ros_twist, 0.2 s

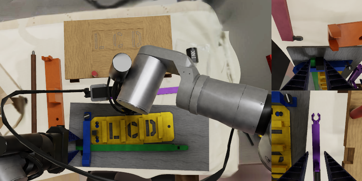R 363 13 12, -5 21 -98, 100 9 -3, 41. L 211 160 6, 0 -30 -95, 100 0 0, 33. Camera 304 1 749, 10 -3 -100, 0 -100 3

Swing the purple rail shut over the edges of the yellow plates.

right_twist: {linear: {x: 0.000, y: 0.008, z: -0.020}, angular: {x: 0.00, y: 0.00, z: 0.00}}
right_gripper: {position: 0.036}
left_twist: {linear: {x: 0.000, y: 0.000, z: 0.000}, angular: {x: 0.00, y: 0.00, z: 0.00}}
left_gripper: {position: 0.000}
